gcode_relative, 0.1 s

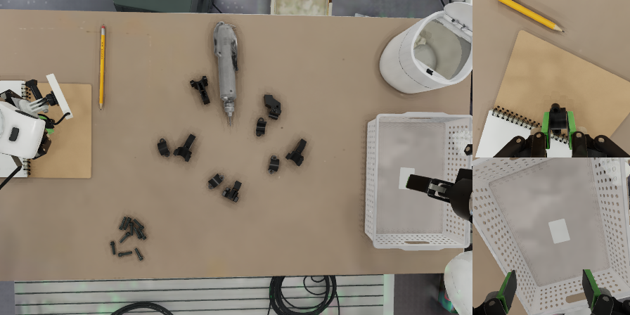R 461 -429 127, 0 0 -100, -30 -95 0, 83. L 589 354 53, 1 -1 -100, -89 -45 0, 20. Camera 557 -4 803, -5 -6 -100, 0 -100 6

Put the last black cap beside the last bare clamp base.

T1 G91 G1 X0.0 Y0.0 Z0.0 A0.0 B0.0 C0.0 S83.2
T2 G91 G1 X-0.2 Y-0.2 Z1.6 A0.0 B0.0 C0.0 S0.0
